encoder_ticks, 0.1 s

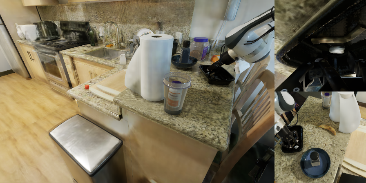R joints -62 20 42 -125 39 175 -65, 633 -261 26, 63 0 -77, -1 100 0, 42. Camera 261 574 377, 69 -49 -53, -59 -80 -2
1344,2279,2528,623,2494,4041,1304,42

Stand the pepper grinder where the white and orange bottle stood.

1347,2253,2519,622,2489,4016,1321,41
